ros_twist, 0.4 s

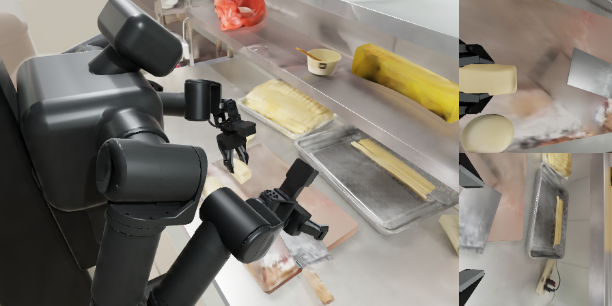R 356 -216 192, 79 15 -59, 17 -99 -1, 107. L 353 125 84, 3 -39 -92, -99 -11 1, 40. Camera -68 -596 818, 37 68 -63, 88 -47 0

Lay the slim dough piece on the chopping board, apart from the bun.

right_twist: {linear: {x: 0.000, y: 0.000, z: 0.000}, angular: {x: 0.00, y: 0.00, z: 0.00}}
right_gripper: {position: 0.107}
left_twist: {linear: {x: -0.002, y: -0.011, z: -0.034}, angular: {x: 0.01, y: -0.01, z: -0.03}}
left_gripper: {position: 0.028}
